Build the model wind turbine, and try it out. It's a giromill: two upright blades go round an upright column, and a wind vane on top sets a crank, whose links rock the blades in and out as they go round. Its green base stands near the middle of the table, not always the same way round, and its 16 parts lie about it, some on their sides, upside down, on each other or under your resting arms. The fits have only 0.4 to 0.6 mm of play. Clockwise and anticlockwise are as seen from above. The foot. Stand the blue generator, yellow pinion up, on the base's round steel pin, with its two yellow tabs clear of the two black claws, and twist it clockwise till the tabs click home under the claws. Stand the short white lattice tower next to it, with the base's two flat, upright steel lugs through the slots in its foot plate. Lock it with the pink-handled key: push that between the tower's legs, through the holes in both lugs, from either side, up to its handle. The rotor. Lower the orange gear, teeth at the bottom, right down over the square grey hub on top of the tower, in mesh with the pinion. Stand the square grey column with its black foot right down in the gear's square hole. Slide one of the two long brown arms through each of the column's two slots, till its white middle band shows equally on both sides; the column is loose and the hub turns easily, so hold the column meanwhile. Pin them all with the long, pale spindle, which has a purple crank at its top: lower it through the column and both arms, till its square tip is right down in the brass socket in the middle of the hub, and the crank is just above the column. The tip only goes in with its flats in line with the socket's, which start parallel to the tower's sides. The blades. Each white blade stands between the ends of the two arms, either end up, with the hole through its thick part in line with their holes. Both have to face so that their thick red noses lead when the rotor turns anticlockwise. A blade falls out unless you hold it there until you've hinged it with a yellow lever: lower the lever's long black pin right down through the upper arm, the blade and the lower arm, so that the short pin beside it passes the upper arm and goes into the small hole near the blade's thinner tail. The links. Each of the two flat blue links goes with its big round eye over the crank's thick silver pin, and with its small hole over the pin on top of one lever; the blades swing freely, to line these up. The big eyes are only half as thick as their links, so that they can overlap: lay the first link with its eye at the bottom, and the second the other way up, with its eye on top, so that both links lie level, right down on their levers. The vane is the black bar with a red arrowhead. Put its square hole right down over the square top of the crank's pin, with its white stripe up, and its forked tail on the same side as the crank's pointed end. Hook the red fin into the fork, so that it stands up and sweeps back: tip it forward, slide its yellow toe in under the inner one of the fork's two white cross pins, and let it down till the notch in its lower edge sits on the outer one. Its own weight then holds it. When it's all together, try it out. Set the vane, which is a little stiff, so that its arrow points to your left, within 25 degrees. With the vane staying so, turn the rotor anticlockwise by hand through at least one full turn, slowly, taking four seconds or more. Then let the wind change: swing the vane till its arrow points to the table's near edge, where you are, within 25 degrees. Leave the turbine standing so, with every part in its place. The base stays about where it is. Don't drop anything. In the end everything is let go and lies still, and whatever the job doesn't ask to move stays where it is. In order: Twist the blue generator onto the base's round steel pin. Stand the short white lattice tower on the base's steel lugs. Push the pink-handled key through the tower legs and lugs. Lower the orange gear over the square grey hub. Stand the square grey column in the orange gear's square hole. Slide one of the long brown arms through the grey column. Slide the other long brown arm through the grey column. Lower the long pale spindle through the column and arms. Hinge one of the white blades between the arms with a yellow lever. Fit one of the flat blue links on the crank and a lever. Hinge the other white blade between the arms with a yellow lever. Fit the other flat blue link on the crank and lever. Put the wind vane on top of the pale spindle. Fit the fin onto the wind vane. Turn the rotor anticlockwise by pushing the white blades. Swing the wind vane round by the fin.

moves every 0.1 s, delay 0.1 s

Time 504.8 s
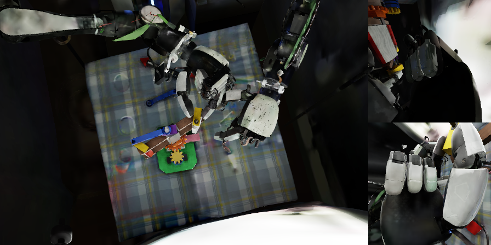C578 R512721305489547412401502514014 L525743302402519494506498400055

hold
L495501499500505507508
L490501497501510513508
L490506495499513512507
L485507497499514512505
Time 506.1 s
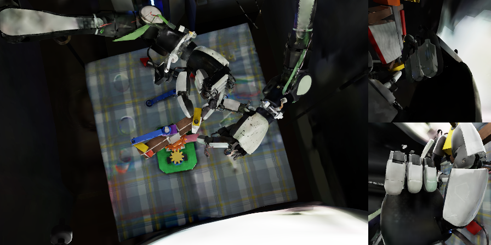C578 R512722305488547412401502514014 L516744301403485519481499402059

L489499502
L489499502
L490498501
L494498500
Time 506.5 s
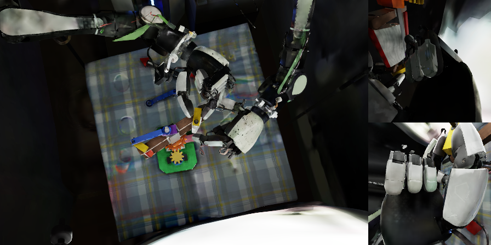C578 R512722305488547412401502514014 L513744302403485520480499402059

L496498499
L497499499
L498498499
L498498500
L498498500
L498499500
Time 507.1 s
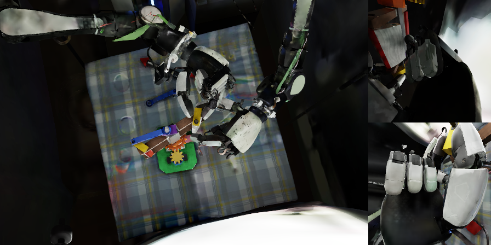C578 R512722305488547412401502514014 L512744302403485520480498402059

hold
hold
hold
L500500500500500500481
L500500500500499500481
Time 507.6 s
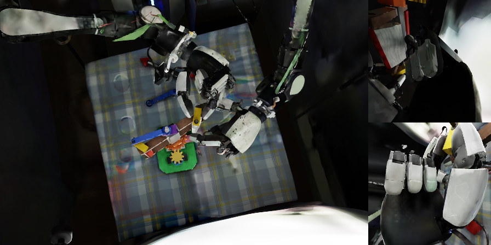C578 R512722305488547412401502514014 L512744302403485520480498402058

L500500500500500500489
L499500501500500501495
hold
hold
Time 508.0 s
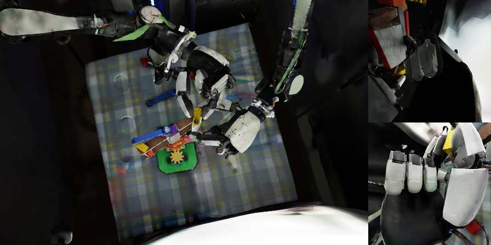C578 R512722305488547412401502514014 L512744302403484520480498402046

hold
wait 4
L501500500500499500500
L501501500500498500500
L500501500501497500500
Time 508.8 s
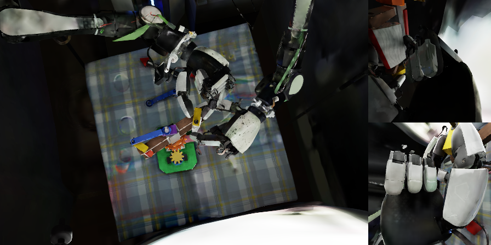C578 R512722305488547412401502514014 L511743302403484519481497402046

L500501500501496500500
L502500500500496500500
L503499500500496500500
L503500500500495500500
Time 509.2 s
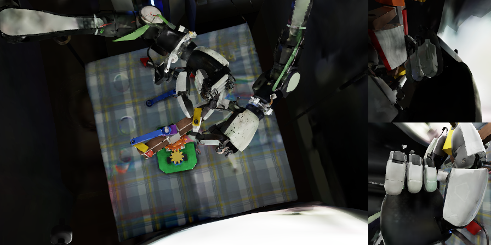C578 R512722305488547412401502514014 L511744302402484515485497401046

L502500500501495500500
L502500500501494500500
L502500500501494500500
L502499500501496500500
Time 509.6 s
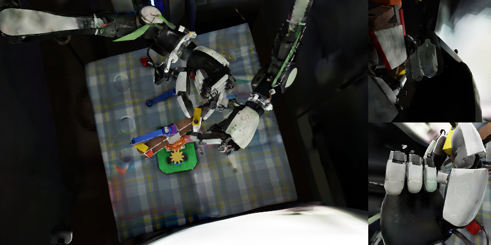C578 R512722305488547412401502514014 L511744302402484508492497400046

hold
hold
hold
hold
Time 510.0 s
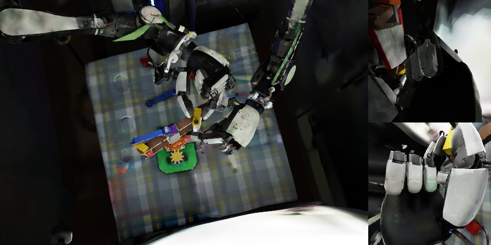C578 R512722305488547412401502514014 L511743302402484507493498400046

hold
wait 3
R500501500
R500502500
R500503500
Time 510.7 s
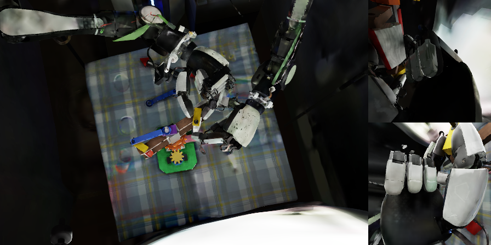C578 R512722305488547412401502514014 L512744302401484507494498400045

R499503499
R499503499
R499503499
R500503499
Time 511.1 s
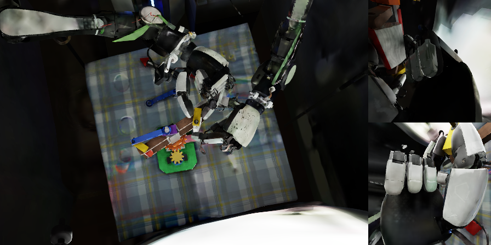C578 R512722305489546412401502514014 L512744302401484507494498400045

R499502499
R499502499
R499502499
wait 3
L500500500500500500520
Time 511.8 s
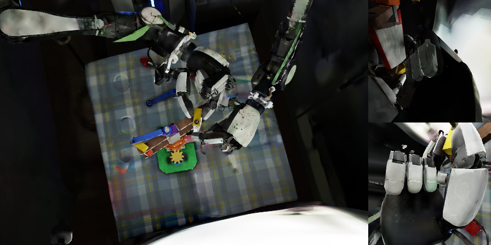C578 R512723305489546412401502514014 L512744302401484506494498400045

L500500500500500500520
L500500500500500500514
L500500500500500500509
L500500500500500500507
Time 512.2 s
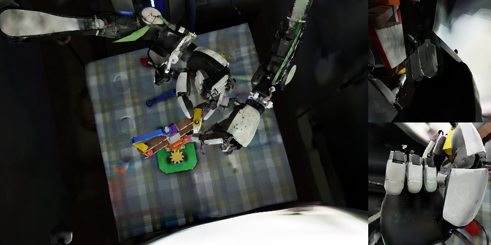C578 R512723305489547412401502514014 L512744302401484506494498400055

L500500500500500500505
R501497500 L500500500500500500505
R501497500
R501499501 L504500500
R501501501 L509500500
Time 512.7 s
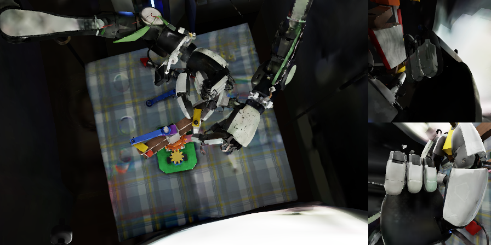C578 R512724305488547413401501514014 L512744302401484506494498400056

R500502500 L515501499
R500502500 L519502498
R499502500 L517501498
L514501499
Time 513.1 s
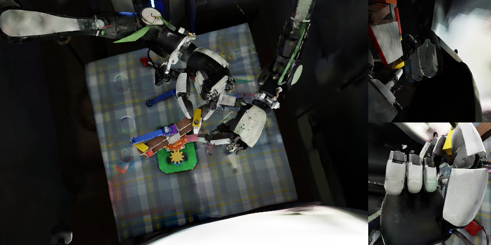C578 R512724305489546412401502514014 L517744301402484506494498400057

L511501499
L510501499
L509501499
L508501500
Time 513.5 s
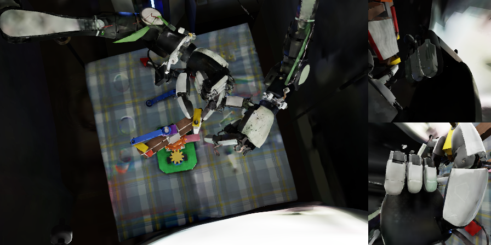C578 R512724305489546412401502514014 L520743301402484506494498400057

L509501500
L508501500
L505500499
L503501500
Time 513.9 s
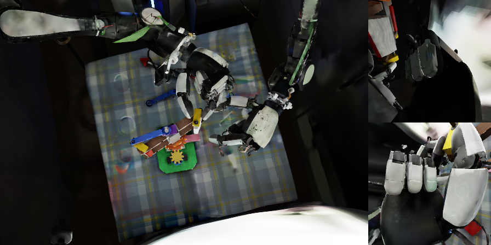C578 R512724305489546412401502514014 L523744301401484506494498400057

L501501500
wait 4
R501500499500495500491
R501499499500490500491
R501500500500487500491
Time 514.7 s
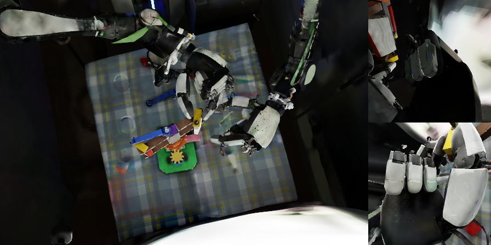C578 R512724304494546412400502509014 L524744301401484506494498400057

R500500501500487501491
R499499500499487501491
R499499500499487501491
R499499499498487502491
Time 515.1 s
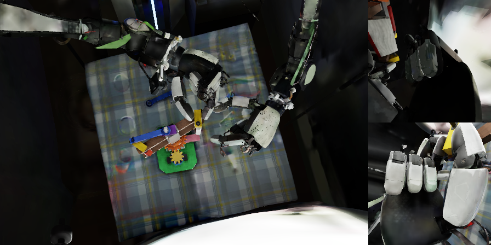C578 R512724304507547412400503494014 L524744301401484506494498400057

R499499500498487502491
R499499500498492502491
R498499499497497502491
hold
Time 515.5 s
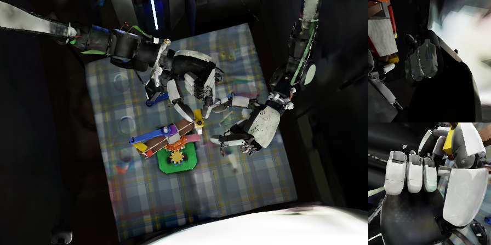C578 R513724305519547414402503480014 L524744301401484506494498400057

hold
hold
hold
R500500500500500501527
R501499500500500500527
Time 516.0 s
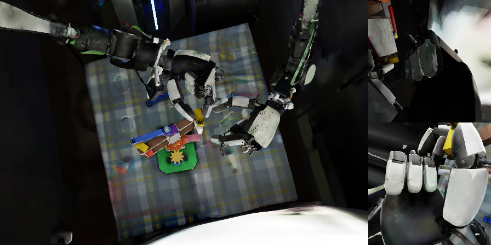C578 R513724305519546413402502479014 L524744301401484506494498400057

R500500500500500500518
R500500501500500500512
R500500501500500500508
R500500500500500500506
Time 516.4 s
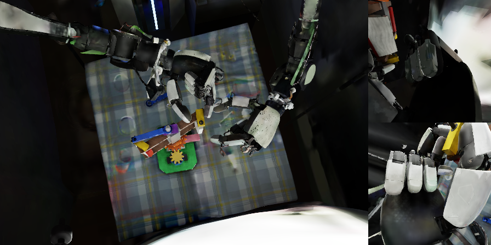C578 R513725305519546413402501479028 L524744301401484506494498400057

R500500500500500500505
R500500500500500500505
R500500500
R500494505
R499488509
R496477514503501499500
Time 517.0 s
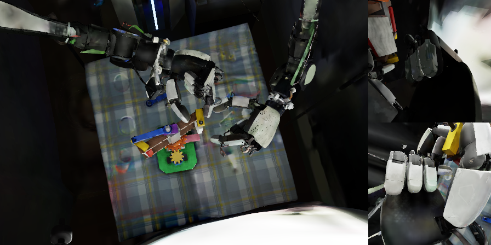C578 R512723306518546413402501480029 L524744301401484506494498400057

R494466516505503497500
R491475513511506494500
R490489510516509492500
R489499507517510491500
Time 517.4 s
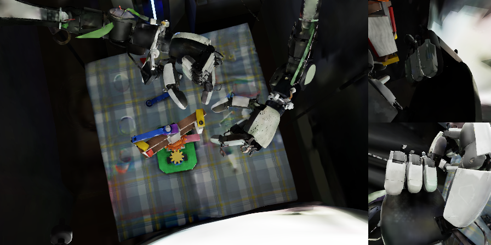C578 R510714311516552416401507485029 L524744301401484506494498400057

R490504507517511491500
R490506507515510492500
R491506507515510491500
R491508508515510492500
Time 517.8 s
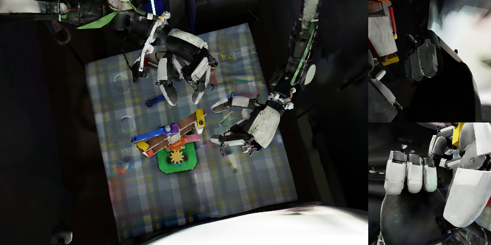C578 R505716312511569428402519504029 L524744301401484506494498400057

R492509508515510492500
R492511508515510492500
R492511507515510492500
R491512507515510492500
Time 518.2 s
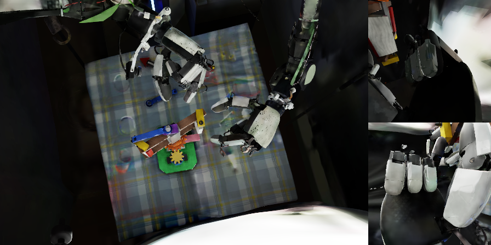C578 R500721315510583445407527525029 L524744301401484506494498400057

R491512507515510492500
R491513507515510492500
R491514507515510492500
R491514506515510493500
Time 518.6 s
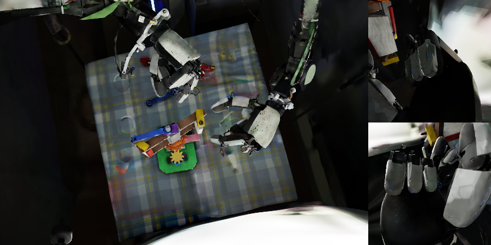C578 R497727317513592463415530544029 L524744301401484506494498400057

R491515506515511493500
R490516506514511492500
R489517505514511492500
R489517505514510493500
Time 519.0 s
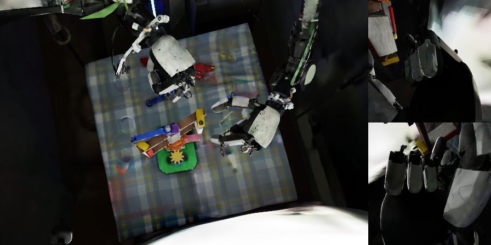C578 R494733320521596480426529561029 L524744301401484506494498400057

R488519505515510493500
R488520504515511494500
R487521503515511494500
R487523503515511493500
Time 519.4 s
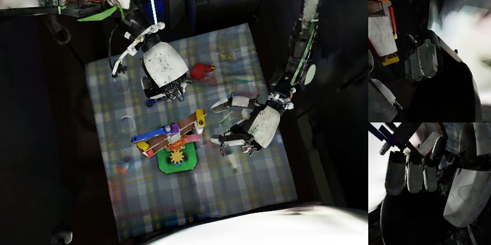C578 R491740323530595498438521576029 L524744301401484506494498400057

R486524503515511493500
R486527503515511494500
R487527503513509494500
R491519501508506497500
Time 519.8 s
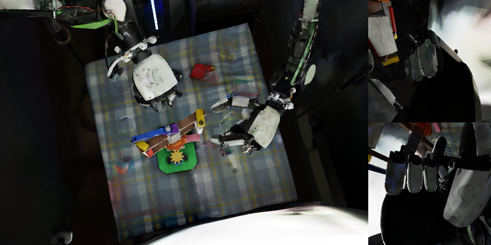C578 R487749325540591512450510586029 L524744301401484506494498400057

R493516500505504499500
R496516501505503498500
R497515501504502499500
R496514501503502499500
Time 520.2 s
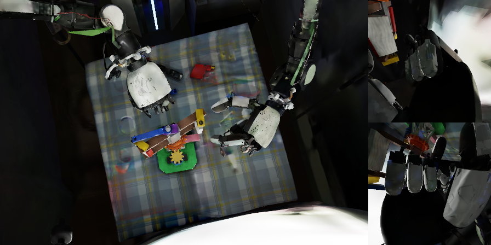C578 R484756325544588517456504590029 L524744301401484506494498400057

R498511500502502499500
R498509501502501500500
R499508501502501499500
R499508501502501499500
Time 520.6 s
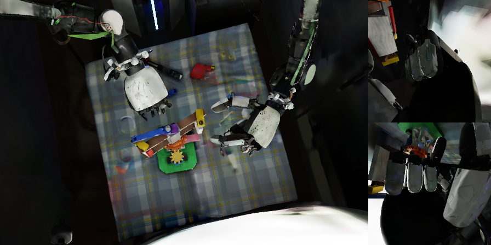C578 R483760325546587519459502591029 L524744301401484506494498400057

R498509501502501500500
R499507501
R501504501
R501501500
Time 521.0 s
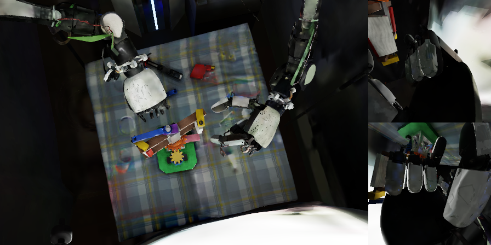C578 R483762325546587519460501592029 L524744301401484506494498400057

hold
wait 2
R502507501
R503513501
R503516503
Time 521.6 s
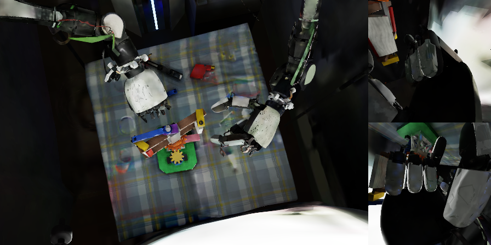C578 R484764326547586520460501592029 L524744301401484506494498400057

R503514503
R503511502
R502506501
R501506501
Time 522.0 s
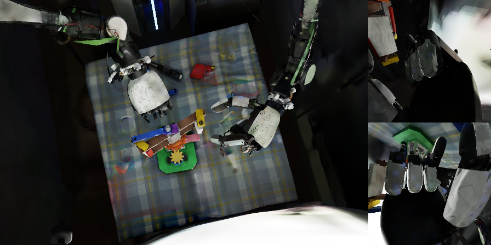C578 R485768326546586520460500591029 L524744301401484506494498400057

R501507500
R501508500
R501508501
R501506501
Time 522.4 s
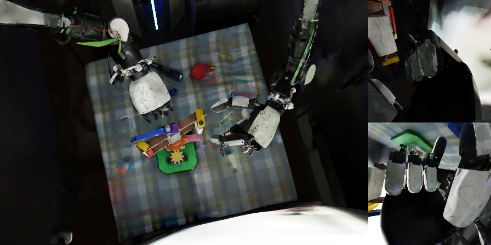C578 R485771326546586520460500592029 L524744301401484506494498400057

R501503501
hold
hold
hold
